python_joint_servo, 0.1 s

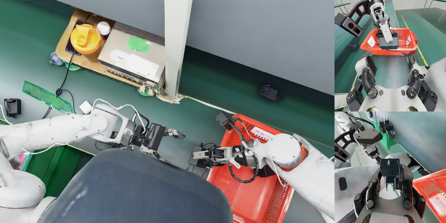R joints 35 -33 -59 -116 66 -11 49, 231 -102 201, -33 80 -50, 2 -53 -85, 45. L joints 69 -41 -35 -119 61 -32 3, 225 -36 204, 0 -99 -15, -100 0 -2, 86. Camera 192 -13 1002, 17 6 -98, 34 -94 0
right.servo_j([0.606, -0.568, -1.037, -2.018, 1.149, -0.186, 0.858])
right.gripper.move(0.045)
left.servo_j([1.213, -0.712, -0.611, -2.081, 1.062, -0.563, 0.049])
left.gripper.move(0.086)

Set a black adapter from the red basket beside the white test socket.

right.servo_j([0.584, -0.576, -1.036, -2.007, 1.142, -0.200, 0.848])
right.gripper.move(0.000)
left.servo_j([1.213, -0.734, -0.609, -2.073, 1.068, -0.558, 0.034])
